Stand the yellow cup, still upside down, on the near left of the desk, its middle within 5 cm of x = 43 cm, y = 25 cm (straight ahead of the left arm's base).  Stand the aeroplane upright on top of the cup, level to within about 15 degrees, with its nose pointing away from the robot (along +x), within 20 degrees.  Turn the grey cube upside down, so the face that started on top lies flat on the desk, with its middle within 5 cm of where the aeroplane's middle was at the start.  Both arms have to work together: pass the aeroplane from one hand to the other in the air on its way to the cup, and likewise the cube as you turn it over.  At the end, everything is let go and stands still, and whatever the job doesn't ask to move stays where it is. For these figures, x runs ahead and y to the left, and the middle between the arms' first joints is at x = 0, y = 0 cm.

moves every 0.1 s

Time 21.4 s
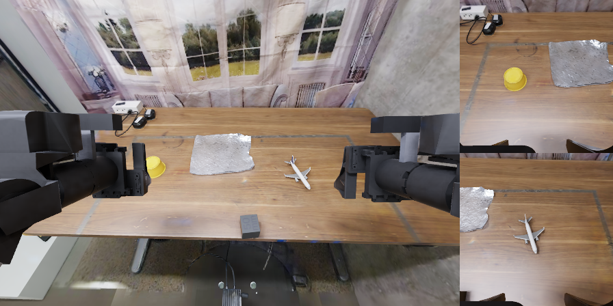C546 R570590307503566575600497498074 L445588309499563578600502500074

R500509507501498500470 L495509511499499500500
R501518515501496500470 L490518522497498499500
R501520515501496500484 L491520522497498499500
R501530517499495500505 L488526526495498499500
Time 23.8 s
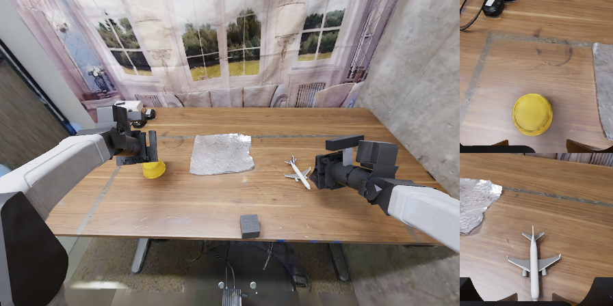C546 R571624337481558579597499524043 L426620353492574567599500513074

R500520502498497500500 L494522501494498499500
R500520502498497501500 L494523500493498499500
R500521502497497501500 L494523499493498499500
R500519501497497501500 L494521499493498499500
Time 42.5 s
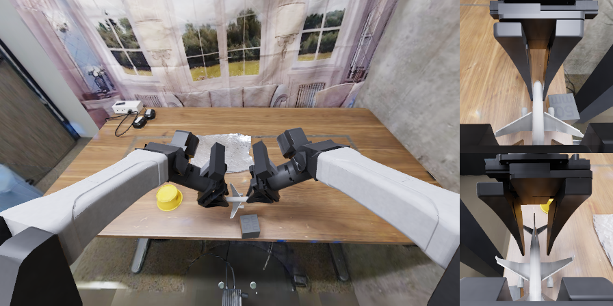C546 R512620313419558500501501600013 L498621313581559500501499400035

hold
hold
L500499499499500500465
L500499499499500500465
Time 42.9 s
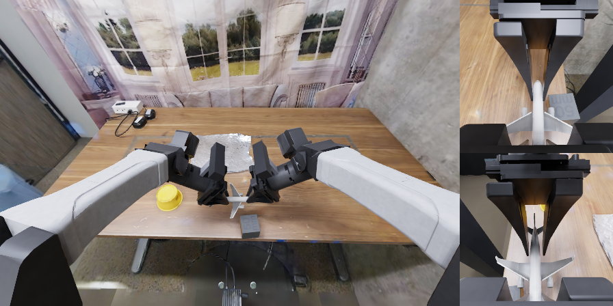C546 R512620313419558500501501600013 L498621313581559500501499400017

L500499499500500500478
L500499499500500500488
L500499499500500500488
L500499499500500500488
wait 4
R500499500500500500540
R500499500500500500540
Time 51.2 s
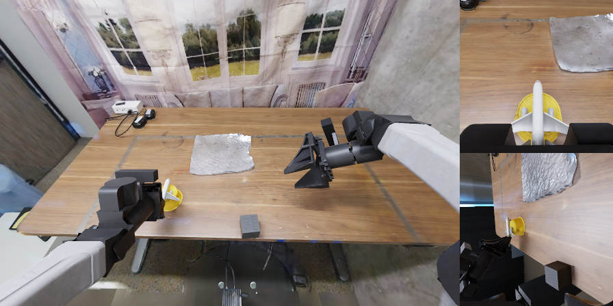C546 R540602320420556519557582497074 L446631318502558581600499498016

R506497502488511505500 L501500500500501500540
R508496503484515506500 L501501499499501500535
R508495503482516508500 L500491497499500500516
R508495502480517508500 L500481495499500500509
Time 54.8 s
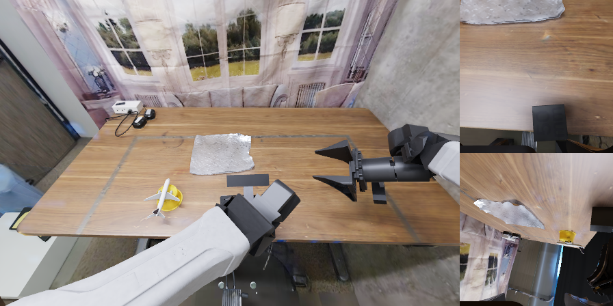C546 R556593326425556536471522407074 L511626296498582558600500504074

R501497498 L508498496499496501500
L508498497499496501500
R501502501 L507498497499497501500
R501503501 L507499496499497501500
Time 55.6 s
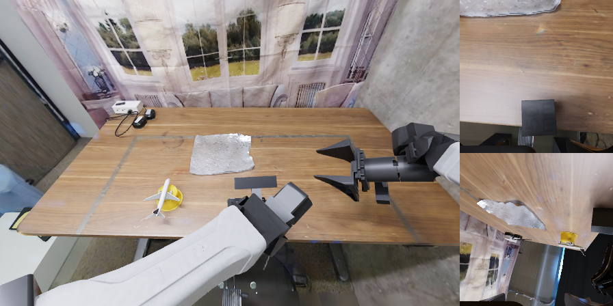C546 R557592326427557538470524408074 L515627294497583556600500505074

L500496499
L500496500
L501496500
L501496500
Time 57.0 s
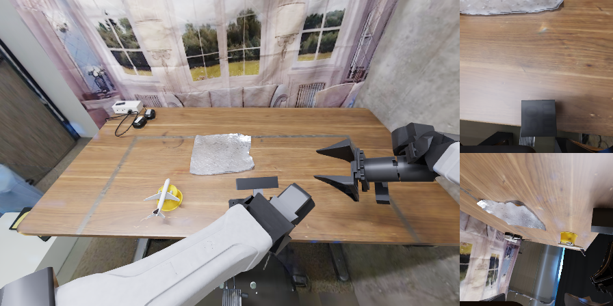C546 R557592326427557538470523407074 L516629295494583555600503508074

L502518514
L501513514502499498500
L501511513502499497500
L500513512
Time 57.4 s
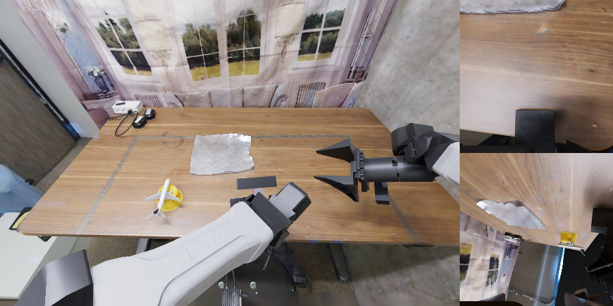C546 R557593326427557538470523407074 L517633299494583556600501510074

L497517510
L496517507
L496516505
L496515505
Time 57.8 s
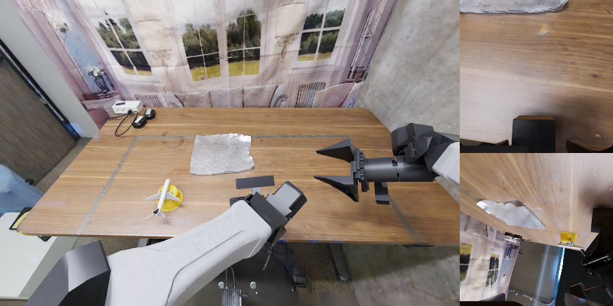C546 R557593326427557538470523407074 L517635301493582556599501511074

L496515505
L496515504
L496513502
L497511500
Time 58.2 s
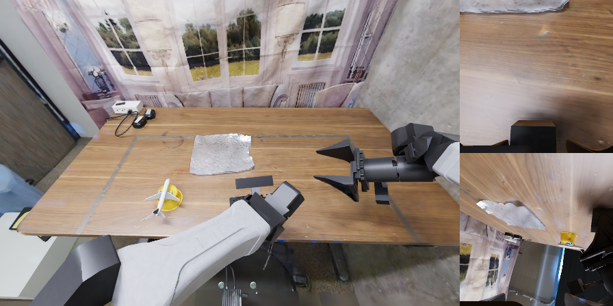C546 R557593326427557538470523407074 L517637302493582557599500511074

L497509499
L496508499
L496508499
L496508498
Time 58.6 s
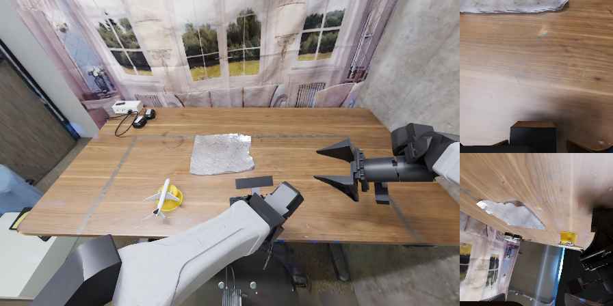C546 R557593326427557538470523407074 L517638303494582557599500511074

L497507498
L498505499
L500502500
hold
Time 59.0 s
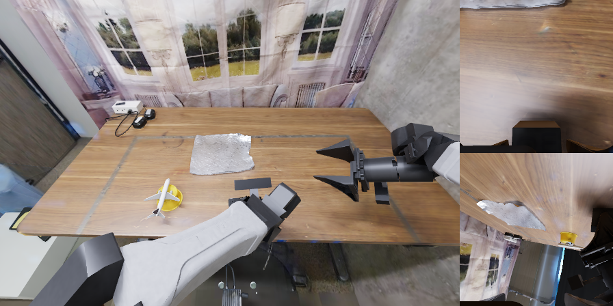C546 R557593326427557538470523407074 L516640302494583555600501510074

hold
hold
hold
hold
L500500499500500500464
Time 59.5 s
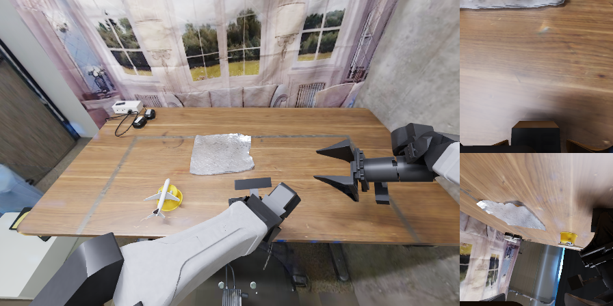C546 R557593326427557538470523407074 L516639302494583556600501509067

L500500500500500500464
L500500500500500500478
L500500500500500500490
L500500500500500500490
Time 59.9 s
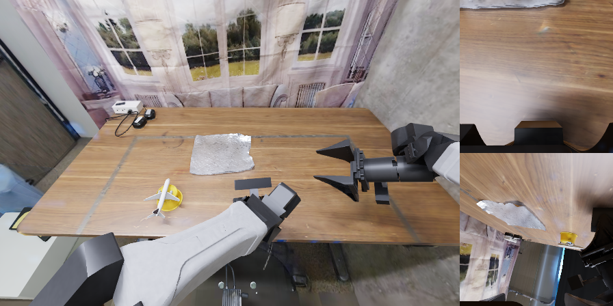C546 R557593326427557538470523407074 L516640302494583555600501509049

L500500500500500501490
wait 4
R497499499500499500500 L501485502501501496490
R493499498500498500500 L501470504502502492490
R494499498 L502470504502502492490
R491499497500497501500 L503458507504503485490
R487499496500496501500 L506450509505505479490
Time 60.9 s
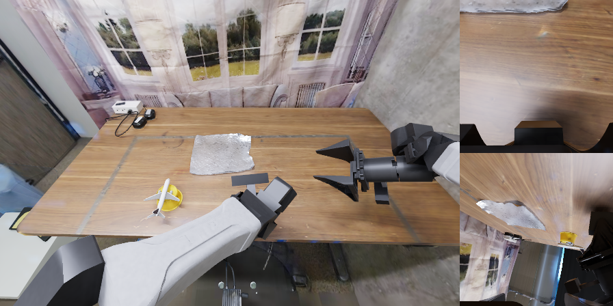C546 R557593326427557538470523407074 L515637303498584555600497509049

R483499495500495500500 L508449511506506473490
R481499494500495500500 L510451514508507470490
R481499493500495500500 L514457514508508470490
R480499492500495500500 L516462512508509470490
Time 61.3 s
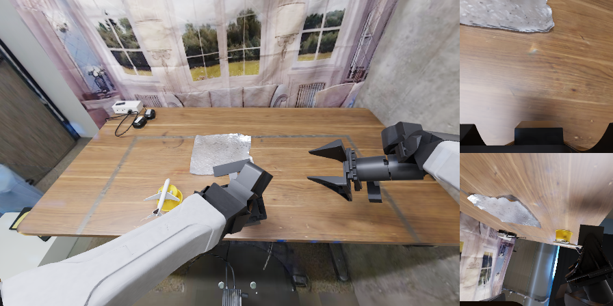C546 R551593325425557534475523406074 L515626307521579557595471505049

R479498491500494500500 L518462513509509469490
R478498491500494500500 L518460513510509468490
R477498490500494500500 L518457514511509467490
R477498490500494500500 L519455515511509466490
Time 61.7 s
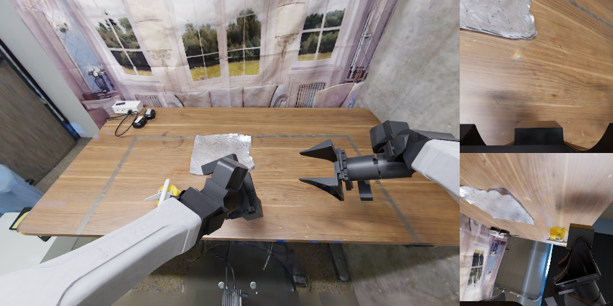C546 R545593324423557529481523405074 L516623310543570558585448499049

R477498489500494500500 L518454514512508466490
R478497489500494500500 L518453513512508466490
R479497490500495500500 L517451512512508465490
R480497490500495500500 L517449512512508465490
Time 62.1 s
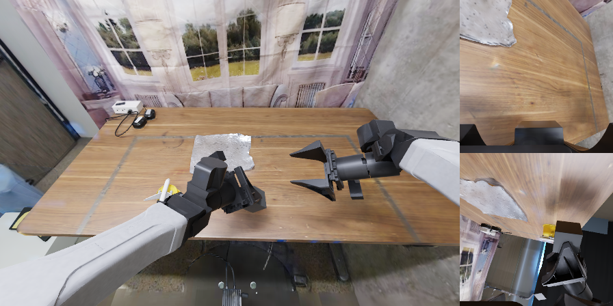C546 R539593322421557524487523404074 L518618315562552559568427493049

R481496490500495500500 L515450512512508465490
R482496491500496500500 L514456510511508467490
R487496493500497500500 L512466506508507475490
R489496493 L510471504507507478490
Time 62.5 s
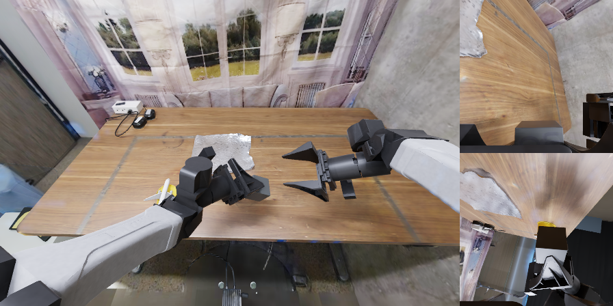C546 R534593321420557521491523403074 L520611319574532559548413486049

R491496494501498500500 L508470503507506480490
R490496494 L506471503507505480490
R491496494501498500500 L503476502505504484490
R490496494501497500500 L503476501505504484490
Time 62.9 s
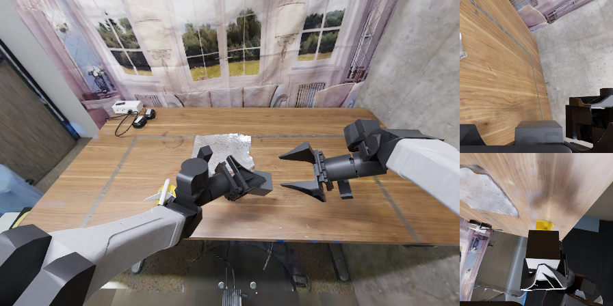C546 R532592320420557519492522403074 L522607321581517556532407481049

R490496494501497500500 L503476502505504484490
R490496494501497500500 L502477502505504484490
R492496495 L501481500504503488490
R494496496 L500482498504502491490
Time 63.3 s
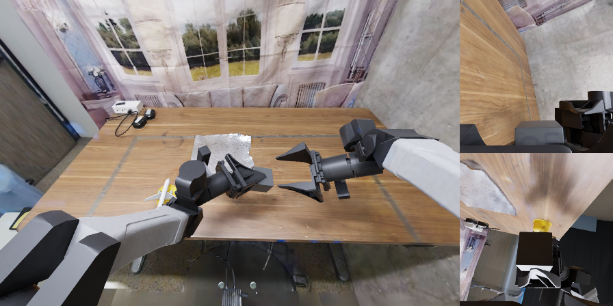C546 R530592319419557518494522403074 L523605322583507555522405479049

R496496497 L500482497504502494490
R497496497 L500485497503502495490
R497496497 L499489497502501496490
R497496497 L499490497502501497490
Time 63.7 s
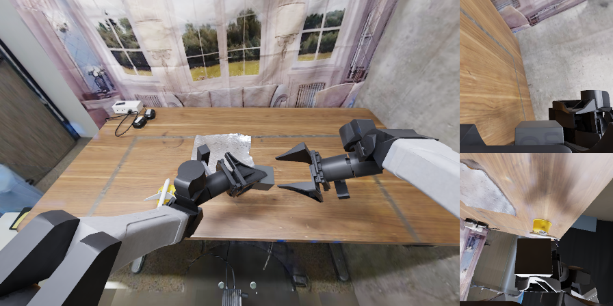C546 R530592319419557517494522403074 L523603322584503554518404477049

R497496497 L499492498
R498496497 L499494498
R499496498 L499495499
R500496498 L499496499
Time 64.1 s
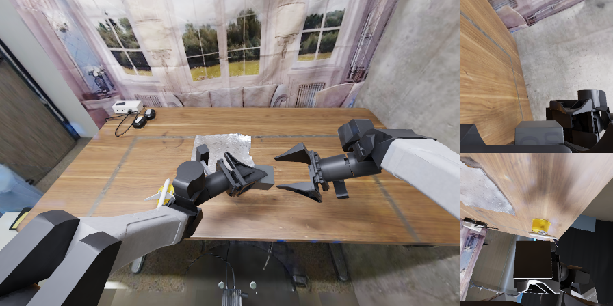C546 R529592319419557517495522403074 L523602322584502554517404476049

R500496498 L500497499
R500496498 L500497499
R500497499 L500497499
L500496500
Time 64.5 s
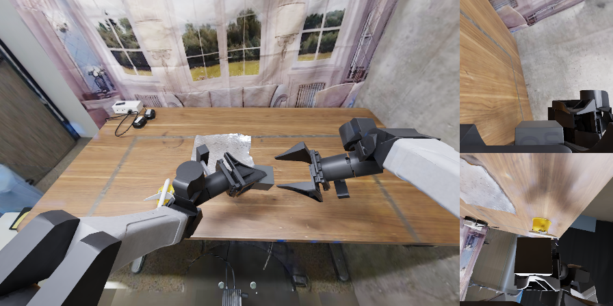C546 R529591318419556518495523403074 L523602321584502554517404476049

L500496500
L500496500
L500496500
L500497500
hold
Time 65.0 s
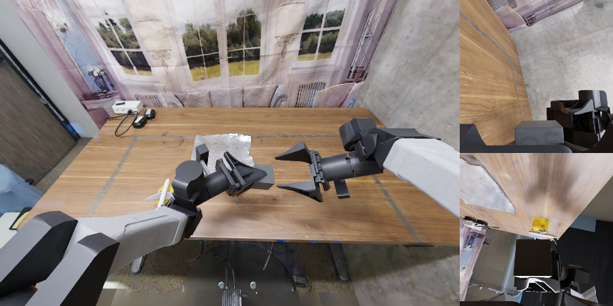C546 R529591318419556517495523403074 L523601321584501554517404476049

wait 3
R495511504
R491519507
R489525509
R488529509
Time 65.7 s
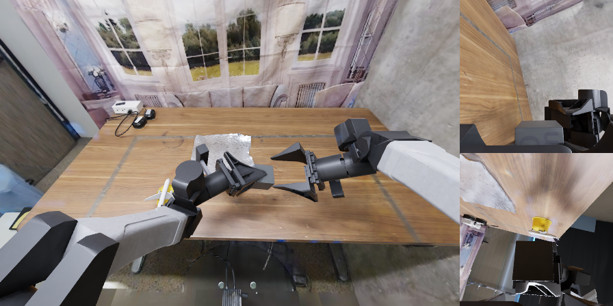C546 R526593319419556517496525403074 L523601321584501554517404476049

R490529510
R492528511498502499500
R494528510497502499500
R495527509497502498500
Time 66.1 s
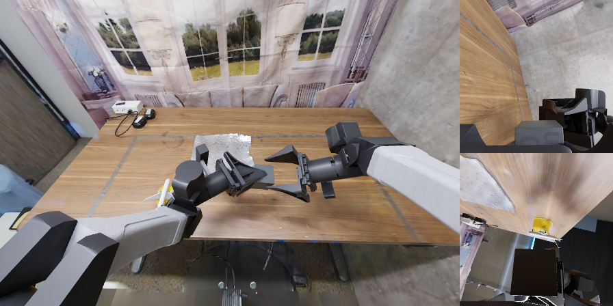C546 R523595320418555518496525403074 L523601321584501554517404476049

R496527508497502498500
R495527507497502498500
R496528507497502498500
R497527507496502497500
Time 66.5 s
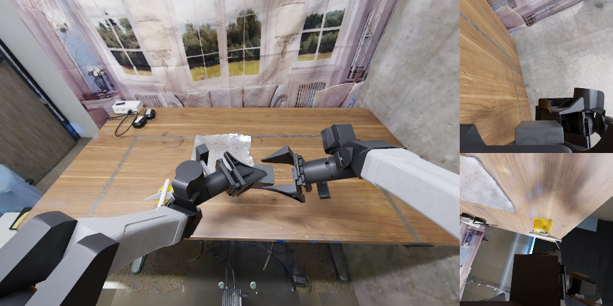C546 R521597321418554518496526403074 L523601321584501554517404476049

R500525506496502497500
R501524505496502497500
R502522505497502497500
R502522505497502497500
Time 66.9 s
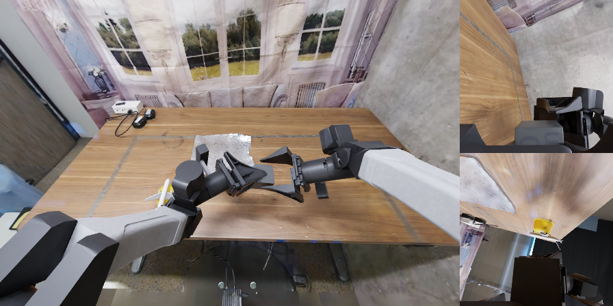C546 R521598322418554518496526403074 L523601321584501554517404476049

R502522504497502497500
R502520503496502497500
R502514502497501498500
R501505502
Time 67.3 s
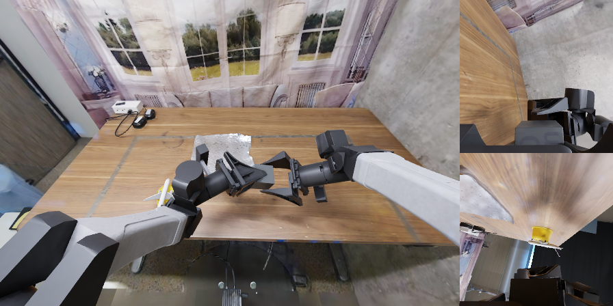C546 R521604322419557517495522403074 L523601321584501554517404476049

hold
R500497500
R500497500
R500498500
R500498500
R500498500
R500498500
R500498500
R500498500
R500498500
R500498500
R500498500
R500498500
R500498500
R500498500
R500498500
R500498500
R500498500501500500464
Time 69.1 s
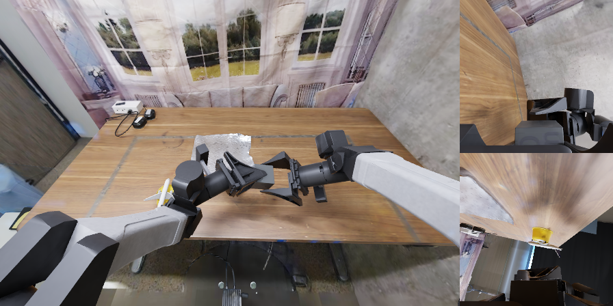C546 R521604322419557517495522403067 L523601321584501554517404476049

R500498500501500500464
R500498500501500500479
R500498499501500500490
R500498499501500500490
R500498499501500500490
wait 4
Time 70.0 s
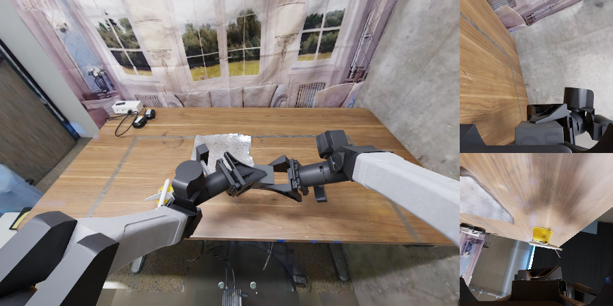C546 R521604323420557517495522403049 L523601321585501553517404476049

L500500500499500500526
L500500500499500500526
L500501500499500500520
hold
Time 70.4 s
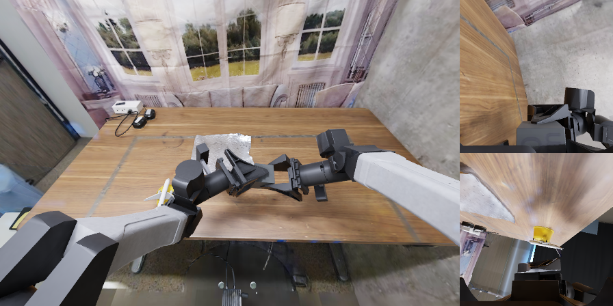C546 R521603323420556518494523403049 L523600321585501553516405475074

R500503500 L500502499
R500503500
R500503500 L500502499
R500502500
R514502502500499496490 L492502495
R528502505501498493490 L485502490
R535504510502497485490 L474498486
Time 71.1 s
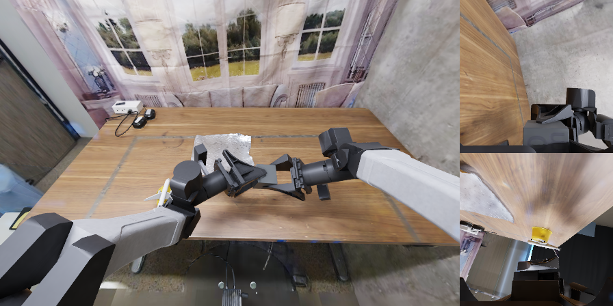C546 R524602323421559518497526404049 L521601321584501554517404476074

R540509517502497479490 L466494483
R535516516501496475490 L462488487
R530523511500494473490 L461484489
R522524503496496480490 L475490491499503500500
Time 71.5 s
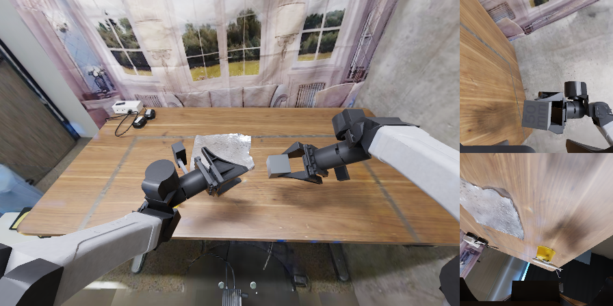C546 R534601330435572522506535406049 L508594320582499557517405474074

R521525503496496479490 L477490491498504500500
R522524506497496478490 L476491493496504501500
R518520508498497482490 L482494493496504501500
R519519510499497480490 L476486497497503500500
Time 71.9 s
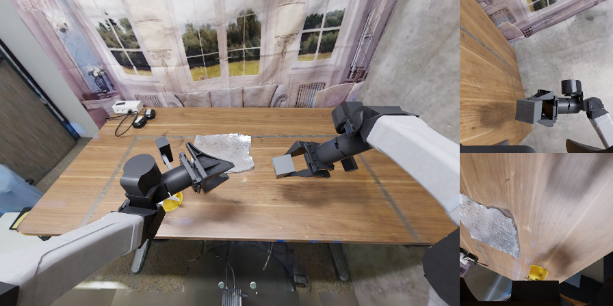C546 R539604332446582522515535407049 L501592319582500557517405475074

R520521509499497478490 L475479499499504500500
R516519508498497482490 L482482499499504500500
R516519509499497480490 L480479499500503500500
R518521509499496478490 L480480497499504500500
